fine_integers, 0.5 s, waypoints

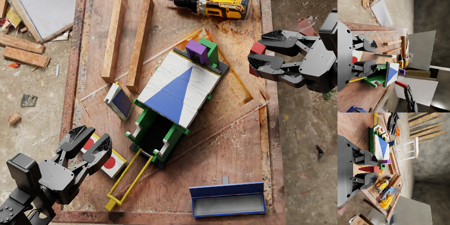R 469 -218 163, 70 57 -42, 63 -77 0, 22. L 438 156 94, 65 -64 -42, -68 -73 7, 28. Camera 141 -52 849, 36 5 -93, -29 -94 -17
46912,-21825,16343,-22450,-8051,-14301,2184,43833,15604,9445,21831,-8018,13560,2815

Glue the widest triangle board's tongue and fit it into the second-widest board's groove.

46906,-21807,16341,-22460,-8045,-14290,566,49858,10279,5527,21925,-8691,13940,2844
